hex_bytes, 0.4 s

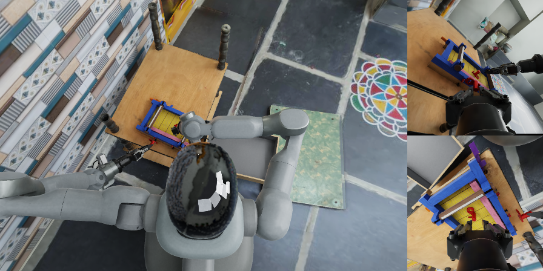R -112 1086 461, -30 88 37, -83 -6 -55, 25. L -234 1095 372, 69 35 63, 63 -71 -30, 12. Camera 1533, 2 93 36, 100 -2 0

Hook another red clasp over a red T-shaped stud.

8059947C965D984A8DFFF75D7018C080B80F828FFF
